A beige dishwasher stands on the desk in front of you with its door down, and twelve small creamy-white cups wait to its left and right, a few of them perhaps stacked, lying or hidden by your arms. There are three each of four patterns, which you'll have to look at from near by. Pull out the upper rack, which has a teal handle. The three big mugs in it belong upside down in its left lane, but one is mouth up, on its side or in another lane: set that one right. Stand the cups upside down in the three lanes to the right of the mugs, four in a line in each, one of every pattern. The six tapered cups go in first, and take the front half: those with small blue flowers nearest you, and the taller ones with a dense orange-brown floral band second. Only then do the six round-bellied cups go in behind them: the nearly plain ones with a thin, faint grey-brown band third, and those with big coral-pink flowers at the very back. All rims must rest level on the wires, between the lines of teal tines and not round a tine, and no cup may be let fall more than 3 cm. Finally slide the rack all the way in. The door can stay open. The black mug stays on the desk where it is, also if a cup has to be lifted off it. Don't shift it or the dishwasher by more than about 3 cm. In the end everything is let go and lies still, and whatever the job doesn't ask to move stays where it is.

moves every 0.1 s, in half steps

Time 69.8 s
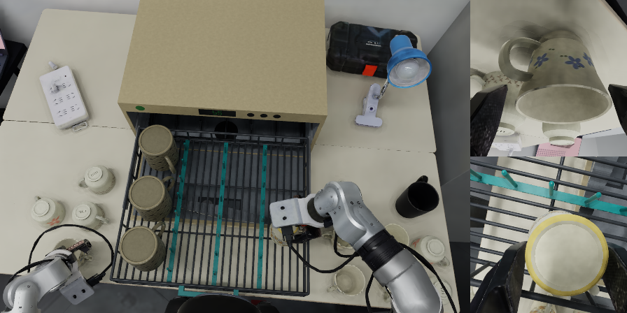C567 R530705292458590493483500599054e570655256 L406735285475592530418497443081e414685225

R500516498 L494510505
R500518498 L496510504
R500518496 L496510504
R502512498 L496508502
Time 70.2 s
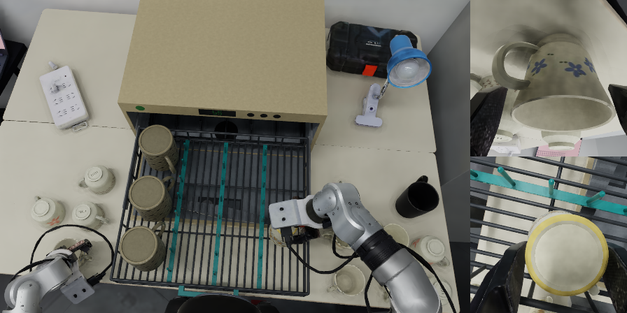C567 R530707292458590493483500599054e570656256 L405737285475592530418496443081e414686225

R502508498500498498514 L498502502500498500470
R502508496500498496509 L498500502500498500469
R502508496500498496506 L500498502502498500481
R502508496 L498500502502500502485
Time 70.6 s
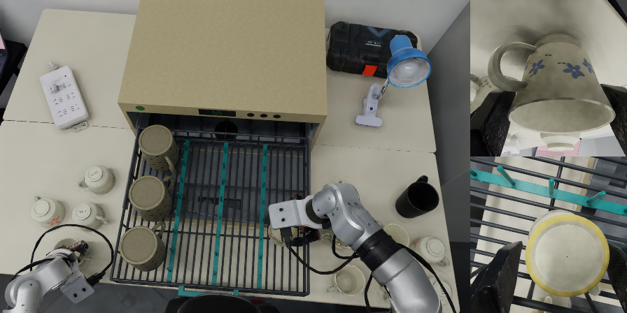C567 R530707292458591493483499598063e570656256 L405737285475592530418496442066e414686226

R502506498 L498500502500500502485
R502506498 L500500500500500500485
R500504498
hold
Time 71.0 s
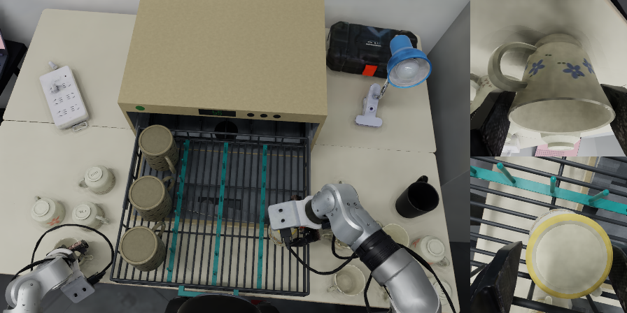C567 R530707292459591493482500598063e570656256 L405737286474592530418496442066e414686226

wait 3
R502488500 L500488500
R502476500 L500476500
R502452500 L504458504502500496490
R502434502 L507444507505500491490
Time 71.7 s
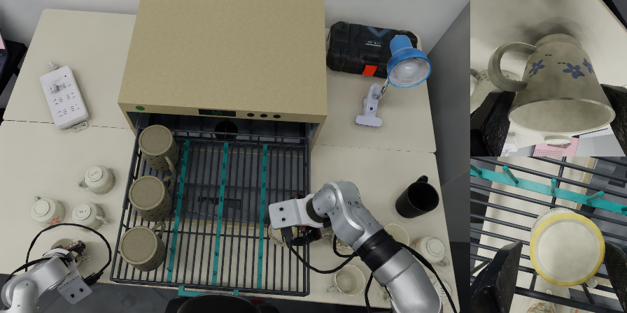C567 R531703292460592493481499598063e570654256 L404734285474592529419496442066e414683226

R496424502501504512500 L515436509508500477490
R490424501498508522500 L519434510509498467490
R480428498499510536507 L525428514510496459490
R469432495500510544507 L531424513510496455490
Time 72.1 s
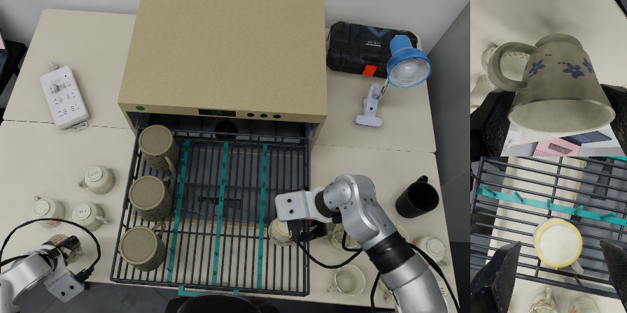C567 R529692292449586495486497599067e570652253 L407724285489594531421510440066e412677226

R457436490501510548505 L537422513509496451490
R449440489499510550500 L540422514509498449490
R440444484499508550500 L546422514509498449490
R436446480499508550500 L548422514509498449490
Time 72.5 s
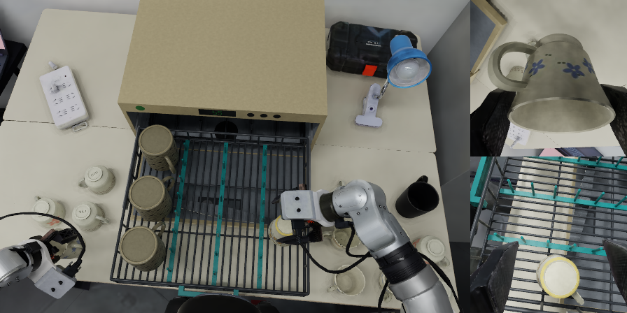C567 R522684290428569499494495600069e573653249 L414712286513594532428532439066e412670228

R429446475501508550500 L554424515509498449490
R423446471501508550500 L558422517509498449490
R421448469499506548500 L562426514507498449490
R419450468498506546500 L561430512505498451490
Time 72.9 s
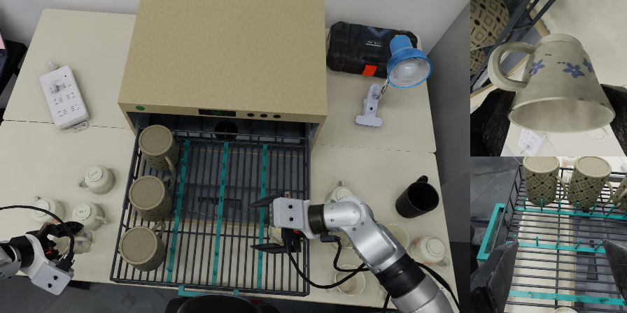C567 R509677286412547503500494600069e574653246 L424701287537587534440550438066e412665229

R442460477499506534500 L547446512505498463490
R444460477497506534500 L547450510505500465490
R437460476497506536500 L551450509503500464490
R439462476495506533500 L549452507503500466490
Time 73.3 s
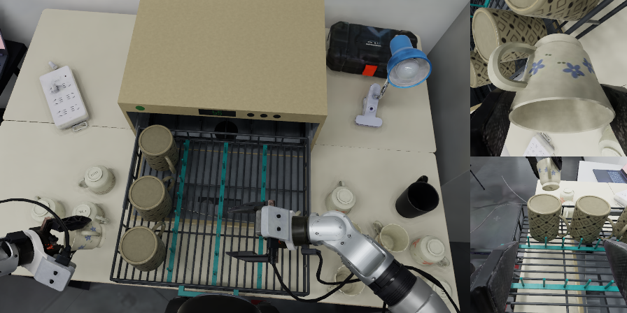C567 R499671282405530506505495600069e574654246 L432694288552578534451560437066e412664229

R437458474495506533500 L557450507500500462490
R437454476493508533500 L567446506498500456490
R446458477495506531500 L577444503497500450490
R460466484494506523500e496516518 L581444502497500448490
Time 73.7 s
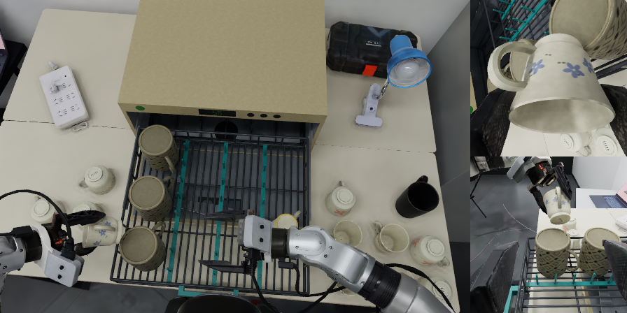C567 R489666278401514509509499600069e574655249 L444687289569566531466567434066e413664229

R479480494497504514500e499514512 L580446498497500450490
R490486497499502508500 L580448496495502450490
R498492500 L578450493493502450490
R500492500 L576452493493504448490
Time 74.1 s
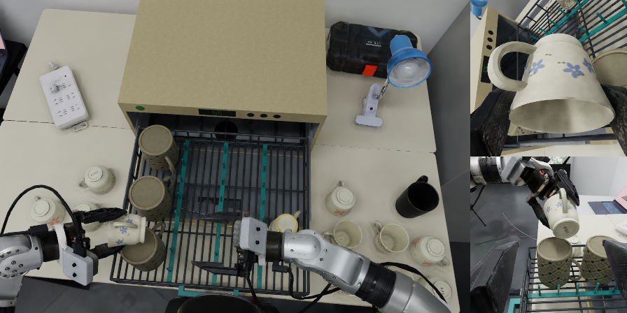C567 R487664277401511510511500599069e573657250 L459679287584547527483571432066e412664228

R500494500 L569456489493504448490
R500494500 L563460488493504450490
R500496500 L541470490495502464490
L535472491495502468490
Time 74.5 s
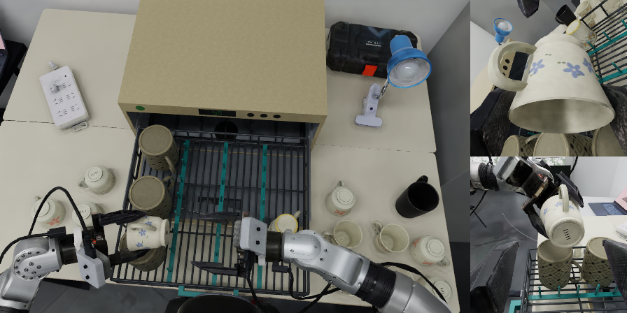C567 R487664277401510510510500599069e573657250 L469673285593527523497570429066e412664227

L531472491497502468490
L531472489497502468490
L519478492498502476490
L516478494498502478490
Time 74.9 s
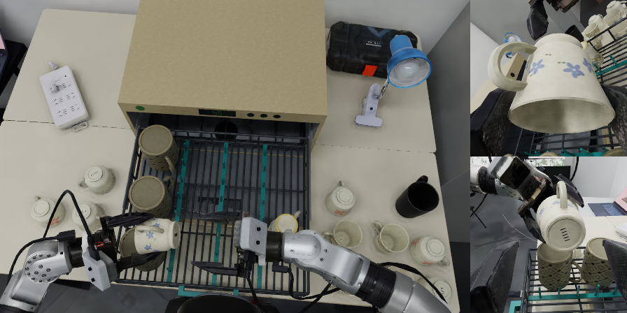C567 R487664277401510510511500599069e573657250 L474670283597515521505568427066e412664227

L514480495498502480490
L516480494500502480490
L514480495500502480490
L510480495500502484490
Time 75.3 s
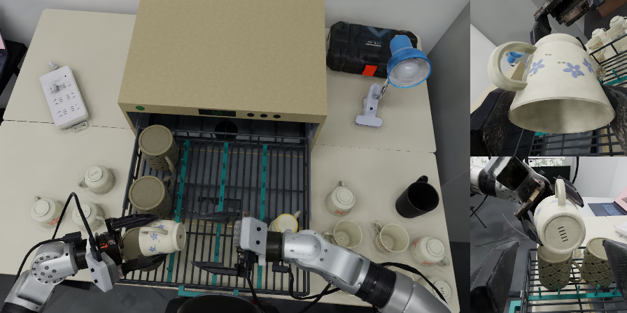C567 R487664277401510511511500599069e573657250 L477668282598508519509567426066e412664228

L510480495500500482490
L510480495500500482490
L508484497501500486490
L502488500501500492490
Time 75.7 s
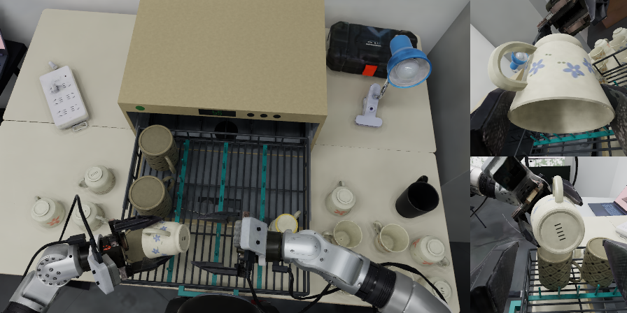C567 R487664277401510511511500599069e573657250 L478667281598502518513565425066e412664228

L498488500501500494490
L498488500
L498488502
L498490502
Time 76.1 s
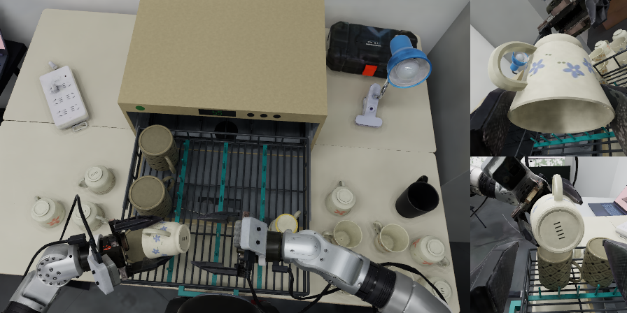C567 R487664277401510511511500599069e573657250 L479666281598501517513565425066e412664229

L498492502
L498494502
L498496502
hold
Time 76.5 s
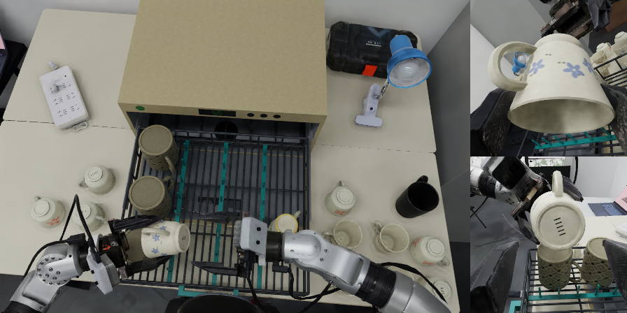C567 R487664277401510511511500599069e573657250 L479665281598499518514565426066e412664229

hold
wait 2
R486498503500498500500
R472498505500496500500
R462500506
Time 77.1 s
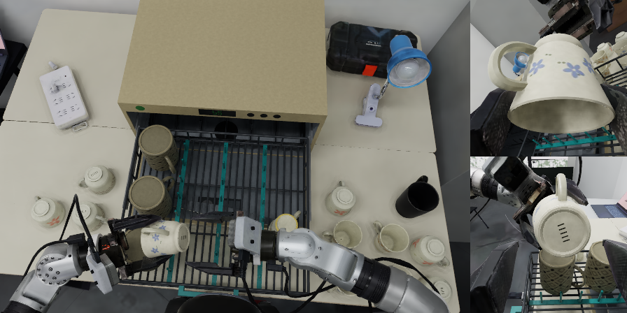C567 R483663277401509508508500600069e572657253 L478665281598499518514565426066e412664229

R465502509
R469504507
R479504508
R484502506
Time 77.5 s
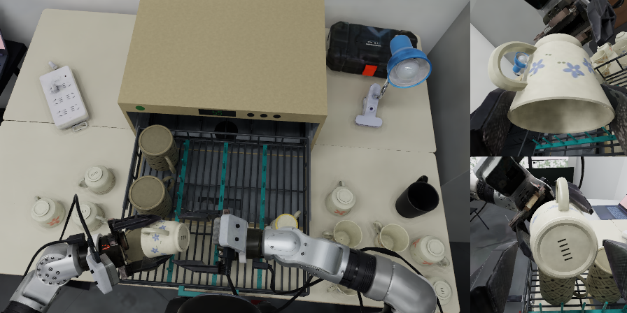C567 R478664278401509508509501600069e569658258 L478665281598499518514565426066e412664229

R484502506
R482502504
R484502504
R486502503e489512515
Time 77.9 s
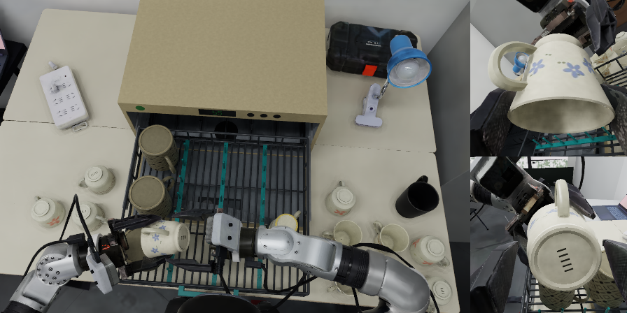C567 R476664278401509509509502600069e567658261 L478665281598499518514565426066e412664229

R486502503e489512515
R490500501
R494496503
R496498502502498498470
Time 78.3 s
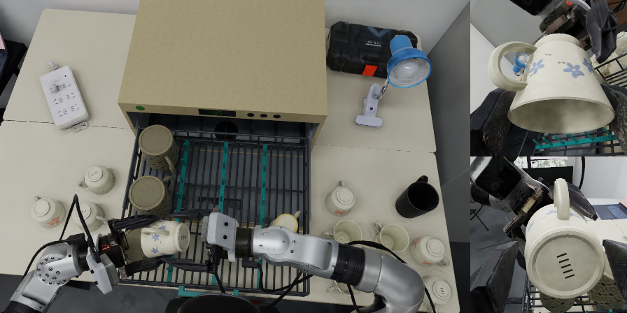C567 R474664278401509509509502600064e566660262 L478665281598499518514565426066e412664229

R498498500502498498470
R498498500502500500481
R500498500504500500482
R500498500502500500481
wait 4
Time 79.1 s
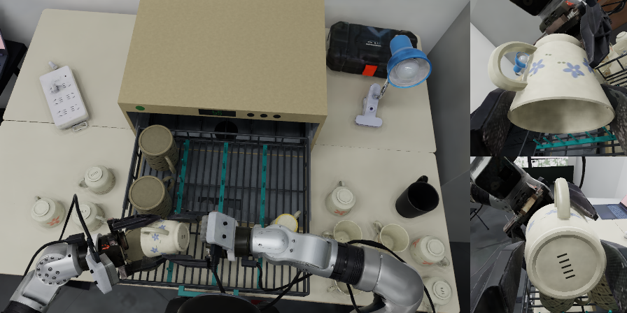C567 R474664279401509508509502600059e566660262 L478665281598499518515566426066e412664229

L500502500500500500514
L500502500500500500511
L500502500500500500508
hold
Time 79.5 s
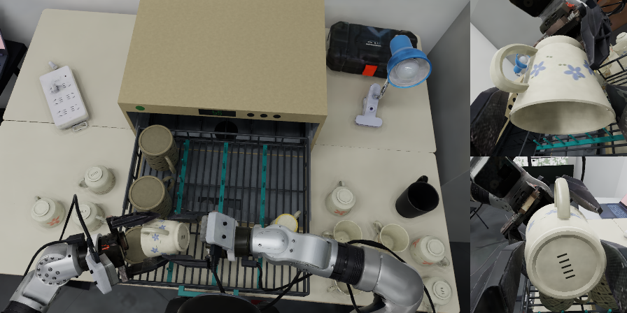C567 R474664279401510508509502600059e566660262 L478665281598498518515566426076e412664228

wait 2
L490502497
L479502494
R510496499 L459500490
R522492498 L445498489
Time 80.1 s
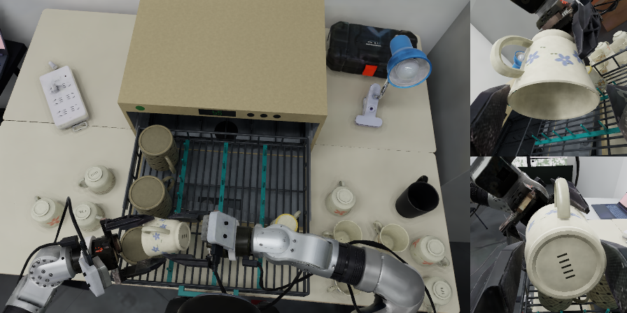C567 R475664279401510510510501600059e566659262 L474666280598499518514565426076e412666227

R530494495503496492490 L428496487
R531498493502490484490 L420498484
R519504492498492484490 L441494490
R530508497498492480490 L459496492
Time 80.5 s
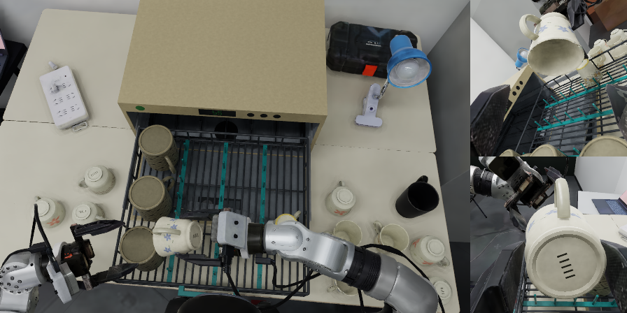C567 R480663278402517506506497600059e569656257 L463666277598499518514565426076e412668223

R540514494501488472490 L469496493
R558520496504486461490 L476496496
R564528496504484457490e506488483 L486496497
R568538498504484455490e507494487 L496496498
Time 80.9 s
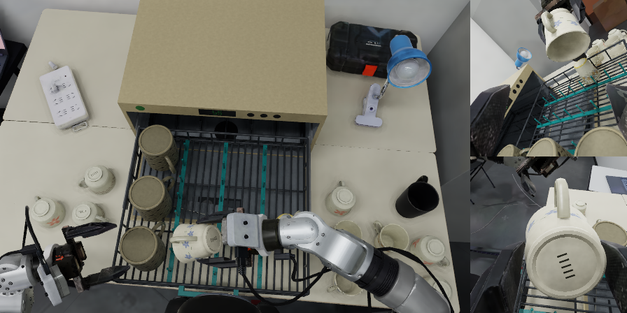C567 R489665277407537498495493600059e570652254 L460666277598499517514565425076e412668222

R568540498506482455490 L498496500
R570544497506482455490 L498496500
R570548497506482455490 L498496500
R570554497506484455490 L498496500
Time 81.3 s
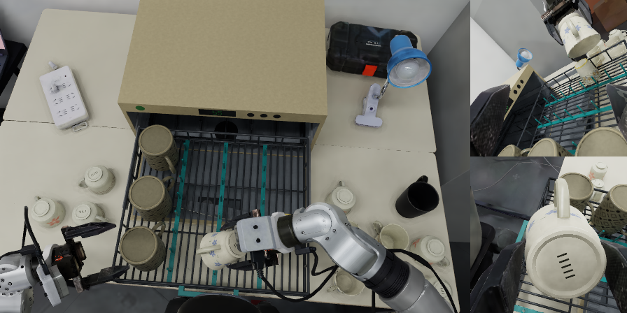C567 R501671275420559489480491598059e571651252 L460666277598499518514565426076e412668222

R568558498506484455490
R568558496508482457490
R568560494508480457490
R566560492508480457490
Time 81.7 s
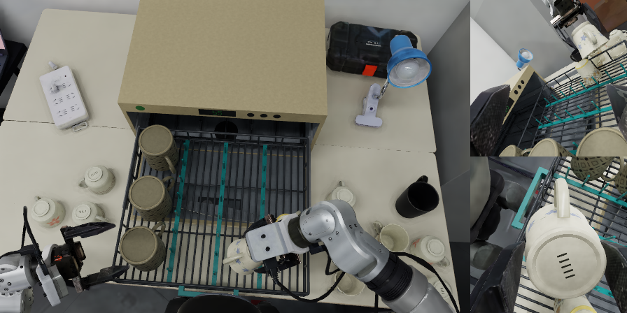C567 R512680275438578486467491594059e572651250 L460666277598498518514566426076e413668222

R564560492508480457490
R544542494505488469490
R540536494505488473490
R537534492504490476490
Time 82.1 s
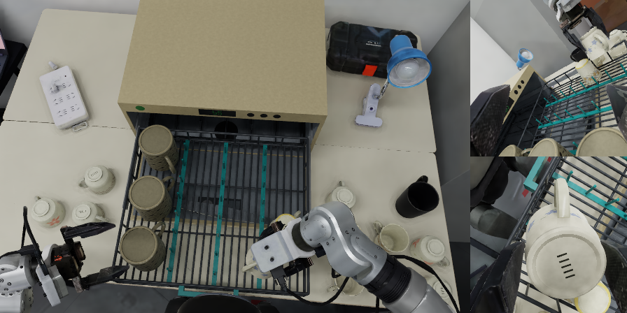C567 R520686274455588485456493590059e572651249 L460666277598498518514566426076e413668222

R539534492505488473490
R527526493502492482490
R524524496500494484490
R522520496501496486490
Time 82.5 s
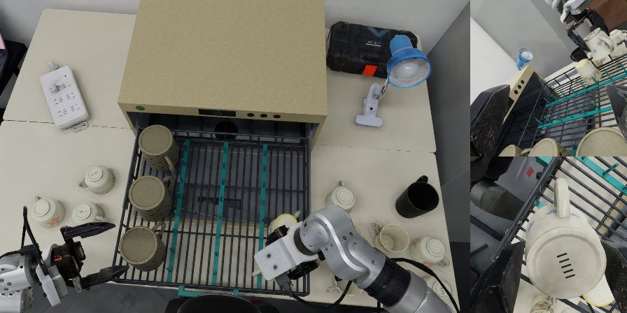C567 R524689273466593487450494587059e572651249 L460666277598498518514566426076e413668222

R522522494500496484490
R520520494501496486490
R518518494501496488490
R518516496501498488490e499488492
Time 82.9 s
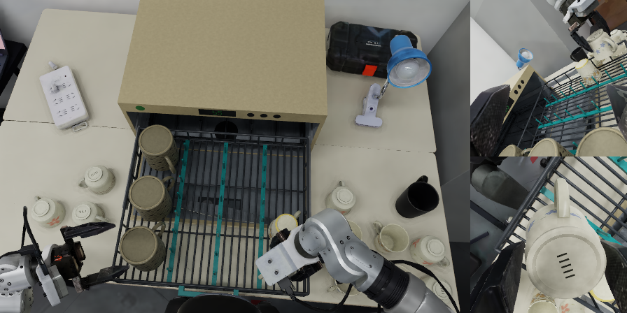C567 R527691272473596488447496585059e573651248 L460666277598498518514566426076e413668222

R518516496501498488490e497486492
R516518494497498490490
R511518493493500495490
R506510497
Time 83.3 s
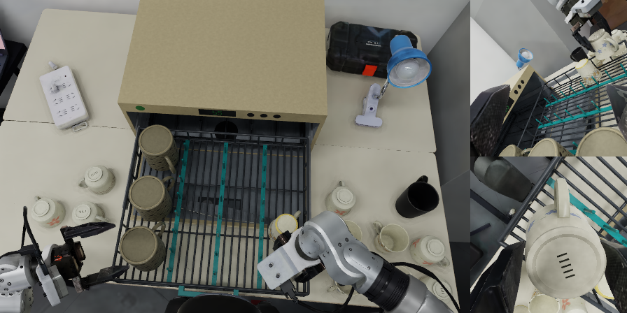C567 R529692272477597488444497583059e572649247 L460666277598498518514566426076e413668222

R504508498
R504508498
R504508498
R502506498
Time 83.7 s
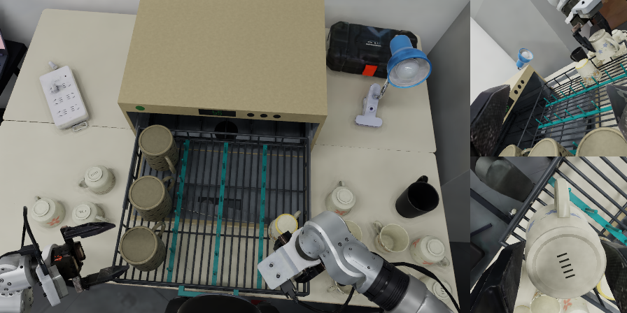C567 R529693272478597487445498583059e572649247 L460666277598498518514566426076e413668222

R502504500
hold
hold
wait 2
R500512498
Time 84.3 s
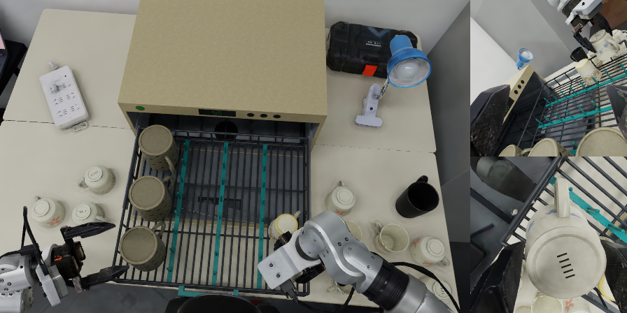C567 R529693272478597487445499584059e572650247 L460666277598498518514566426076e413668222

R500526496
R501540494
R502546496
R502530498
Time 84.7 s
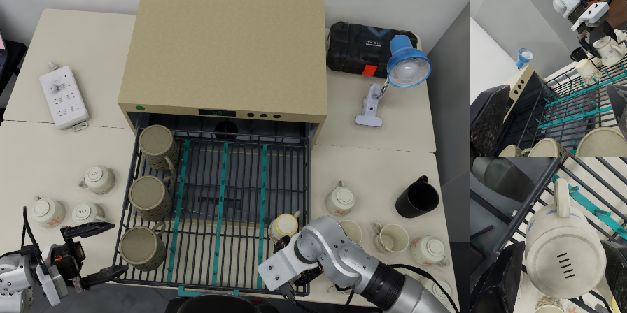C567 R529700271478597487446499584059e573651247 L460666277598498518514566426076e413668222

R500528498
R498526498
R500530498
R500520500
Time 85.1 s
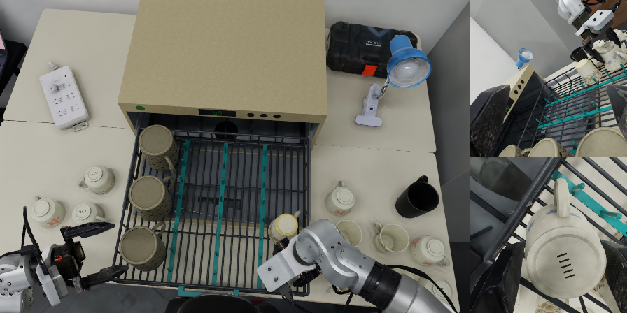C567 R529704271478597487446499584059e573652248 L460666277598498518514566426076e413668222

R500516498
R498516498
R500518496
R500514498
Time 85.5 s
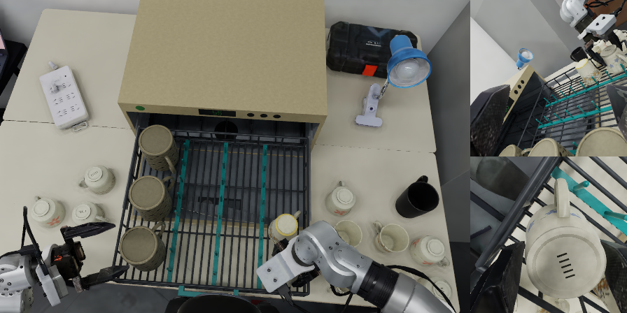C567 R529707271478597487446499584059e573653249 L460666277598498518514566426076e413668222

R500512498
R498512498
R498510498
R500508496
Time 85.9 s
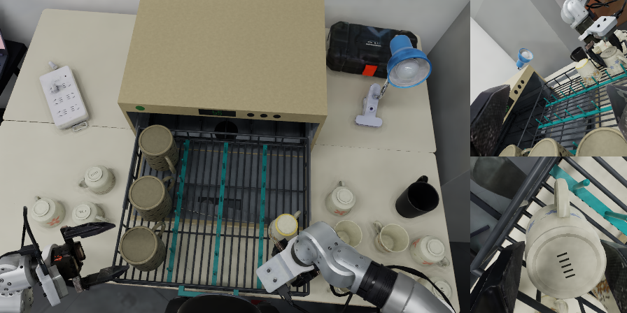C567 R529708272478597488445498584059e573654249 L460666277598498518514566426076e413668222

R500508496498500500514
R500508496498500500509
R501506494498500500506
hold
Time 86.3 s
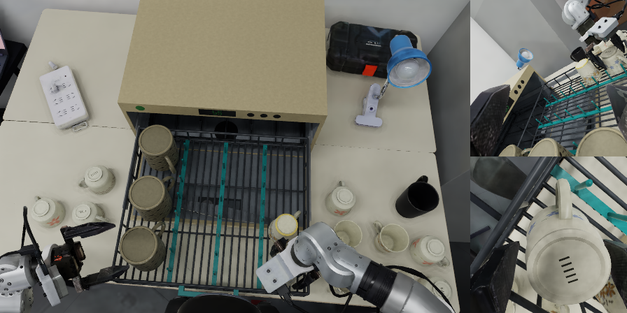C567 R529709271478597487446499584067e573654249 L460666277598498518514566426076e413668222

hold
hold
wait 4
R500490500
R500478500
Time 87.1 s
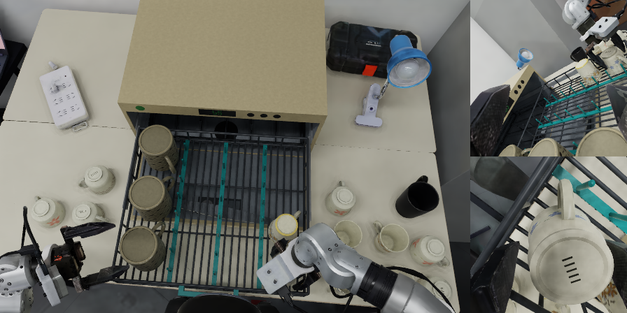C567 R530709271478597488446498584067e573653248 L460666277598498518514566426076e413668222

R500454502
R498438500
R521432508506498497500
R543434512511496493500
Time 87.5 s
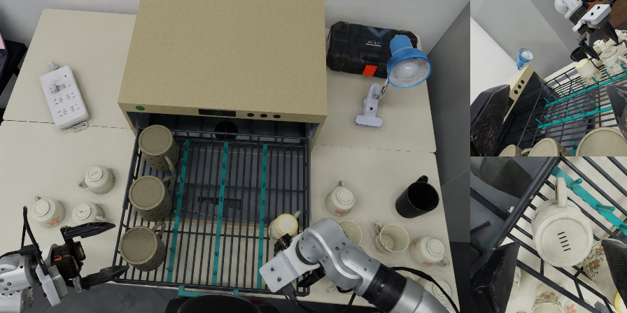C567 R532699272479597490445497583067e574651245 L460666277598498518514566426076e413668222

R566462516517490488512
R576490521519482484512
R576510519517480484508
R574520519517478484500
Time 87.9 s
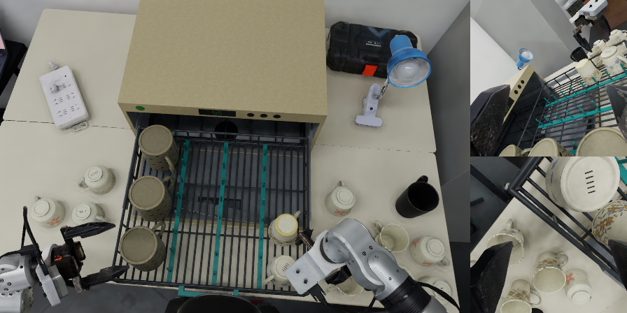C567 R544697274488599498438494578079e576652238 L460666277598498518514566426076e413668222

R576528519517476484500
R574530519517476484500
R574532519517478484500
R574534519517478484500
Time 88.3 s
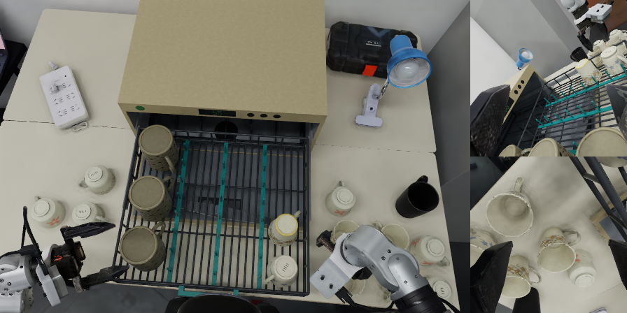C567 R557703277497600506427493568079e577653234 L460666277598498518514566426076e413668222

R574536519515478487500
R574536521517478484500
R576534521517480484500
R576534519517480484500
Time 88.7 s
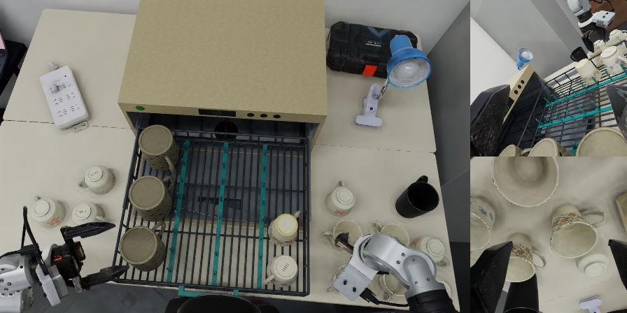C567 R570709281504599516418494557079e577654232 L460666277598498518514566426076e413668222

R578532519517482484500
R578528519519484484500
R574524519517486484500
R549514511511492489500
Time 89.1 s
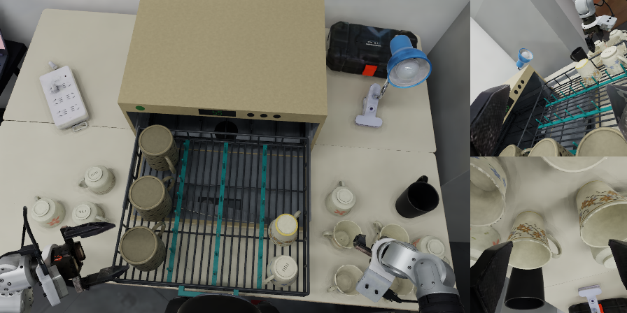C567 R582714284510596526413496548079e577654231 L460666277598498518514566426076e413668222

R541510512509494489500
R535506513509496491500
R543506512511496491500
R535504513509498493500
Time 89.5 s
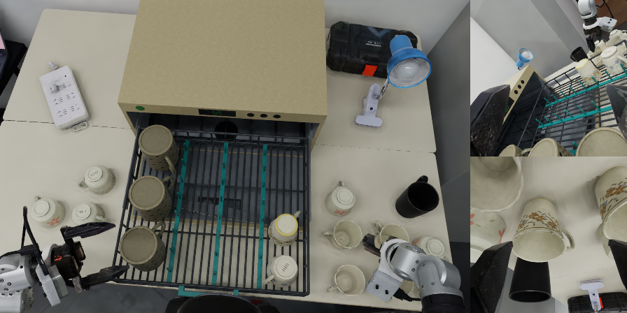C567 R588716285513594531411497545079e577654231 L460666277598498518514566426076e413668222

R531504509507498493500
R525502508506500495500
R521502506506500495500
R521500508508500495500
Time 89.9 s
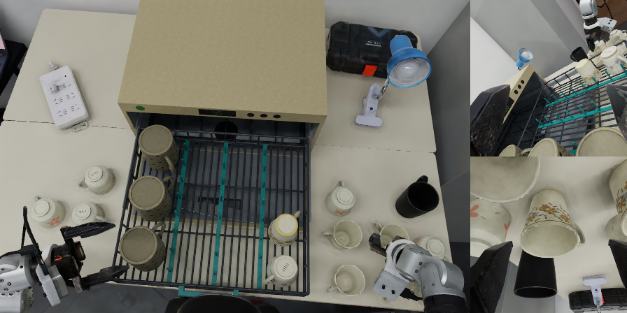C567 R591717286515593534410498544079e577654231 L460666277598498518514566426076e413668222

R521500508508500495500
R521500508508500495500
R516498504504502496500
R512498503
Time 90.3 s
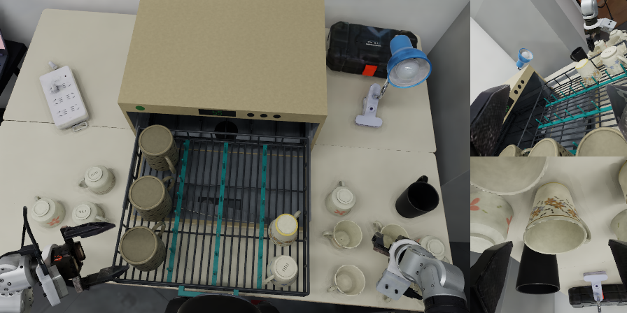C567 R593717287516591537410499543079e577655231 L460666277598498518514566426076e413668222

R508498501
R506498501
R504498502
R504498502
R504498502
hold
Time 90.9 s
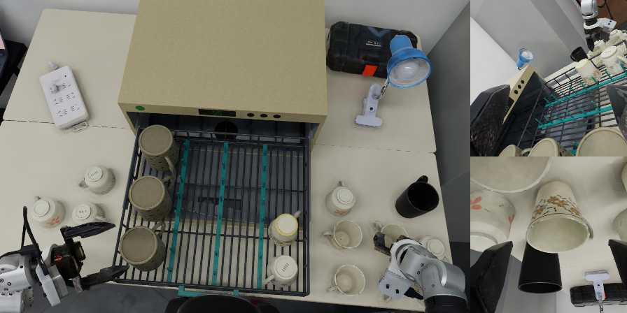C567 R594717287517591537410499543079e577655231 L460666277598498518514566426076e413668222

hold
hold
hold
R505512510504490500500
R510524519506482497500
